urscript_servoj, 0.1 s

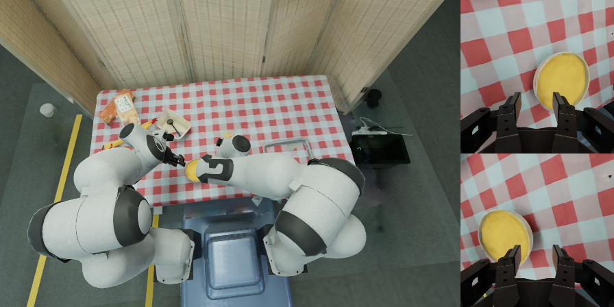R joints 39 -2 6 -156 55 165 -37, 326 50 109, 6 35 -94, -24 -90 -35, 40. L joints -11 -8 15 -158 -31 140 -3, 357 218 111, -7 -36 -93, -20 -91 37, 40. Camera -23 -8 1141, 38 -2 -93, -6 -100 0
servoj([0.6752, -0.0305, 0.1069, -2.7191, 0.9559, 2.8818, -0.6503]) # right
rq_move(135) # right
servoj([-0.1836, -0.1396, 0.2537, -2.7605, -0.5387, 2.4457, -0.0581]) # left
rq_move(136) # left

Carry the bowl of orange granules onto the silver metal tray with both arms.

servoj([0.6952, -0.0096, 0.1237, -2.7039, 1.0258, 2.9185, -0.7294]) # right
rq_move(134) # right
servoj([-0.1878, -0.1342, 0.2536, -2.7578, -0.5388, 2.4489, -0.0618]) # left
